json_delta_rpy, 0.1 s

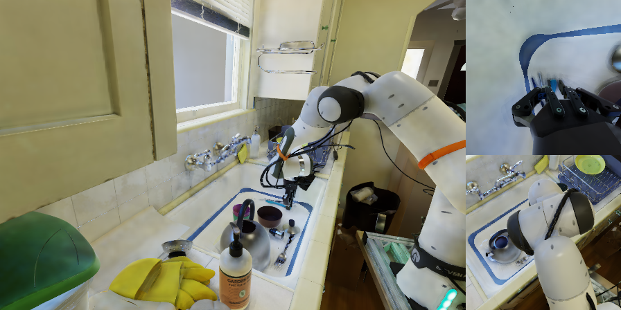R 357 -484 16, -6 -6 -100, 34 94 -8, 26. Camera 416 559 636, 21 -92 -33, -97 -24 3

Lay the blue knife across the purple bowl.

{"arm": {"rotation": {"roll": 0.1, "pitch": 0.0, "yaw": 0.1}}}
